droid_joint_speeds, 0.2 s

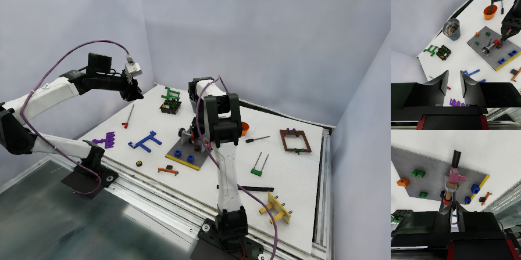R joints 39 124 113 -81 4 114, 319 -22 99, 1 -8 -100, -97 -26 1, 8. L joints -7 48 54 -31 17 31, 284 240 265, 83 -39 -41, -54 -76 -36, 32. Camera -290 -340 692, 68 37 -63, 47 -88 -1

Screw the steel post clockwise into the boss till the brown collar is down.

[-0.03, 0.04, 0.07, -0.03, -0.10, -0.11, 1.00, 0.00, 0.00, 0.00, 0.00, 0.00, 0.00, 0.63]
